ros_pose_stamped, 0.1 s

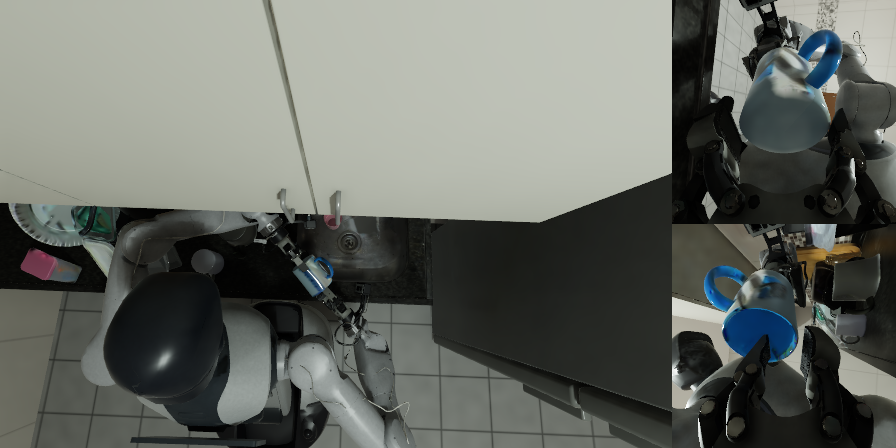R 187 -255 316, 70 66 28, 9 31 -95, 33. L 250 -199 370, -70 -66 -26, -23 -13 96, 88. Camera 158 -301 1424, 22 1 -98, 4 -100 0
right_pose: {position: {x: 0.1867, y: -0.2547, z: 0.3159}, orientation: {x: -0.528, y: 0.285, z: -0.255, w: 0.758}}
right_gripper: {position: 0.0329}
left_pose: {position: {x: 0.2504, y: -0.1987, z: 0.3698}, orientation: {x: 0.719, y: -0.338, z: -0.224, w: 0.565}}
left_gripper: {position: 0.0883}

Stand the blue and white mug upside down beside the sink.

right_pose: {position: {x: 0.1874, y: -0.2702, z: 0.3023}, orientation: {x: -0.549, y: 0.285, z: -0.257, w: 0.742}}
right_gripper: {position: 0.0342}
left_pose: {position: {x: 0.2601, y: -0.1847, z: 0.3666}, orientation: {x: 0.720, y: -0.366, z: -0.212, w: 0.550}}
left_gripper: {position: 0.0470}
